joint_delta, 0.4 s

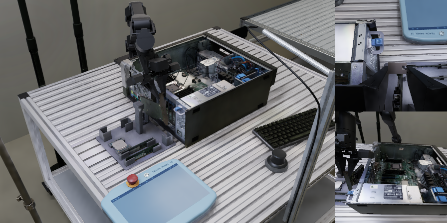R joints -6 131 132 -55 -15 -21, 576 -21 196, 59 19 -78, 32 -95 2, 18. Camera 1538 -273 873, -77 22 -60, 27 96 0

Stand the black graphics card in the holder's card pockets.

R499534496508494491482
